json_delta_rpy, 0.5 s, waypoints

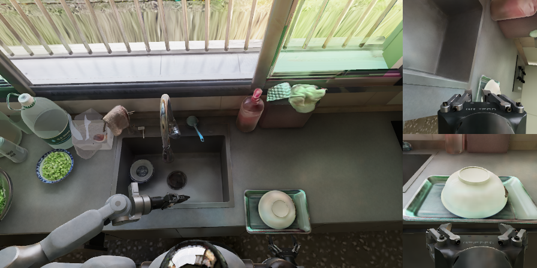R 157 -370 10, 85 -1 -53, -1 -100 0, 92. L 295 47 151, 23 -81 -54, 18 -51 84, 20. Camera 44 -14 1270, 45 -1 -90, -2 -100 0

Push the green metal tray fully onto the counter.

{"right": {"position": {"x": 3.8, "y": 2.9, "z": 24.9}, "rotation": {"roll": 0.5, "pitch": -1.8, "yaw": 0.7}}, "left": {"position": {"x": -0.1, "y": -0.1, "z": 0.1}, "rotation": {"roll": 0.0, "pitch": 0.1, "yaw": -0.1}, "grip": 0.21}}
